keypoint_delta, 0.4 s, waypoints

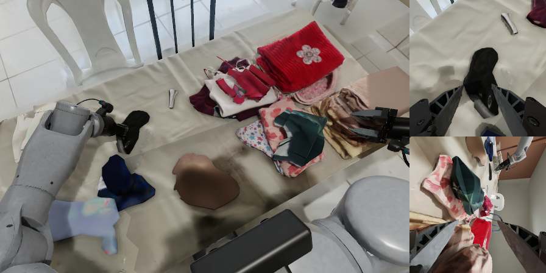R 459 642 319, -81 42 40, -38 -91 20, 74. L -310 763 355, 14 91 38, 95 -1 -32, 54. Camera 824, 0 92 39, 100 0 0

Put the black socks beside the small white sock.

R500500500500500500500500500 L497525492508500489504500503
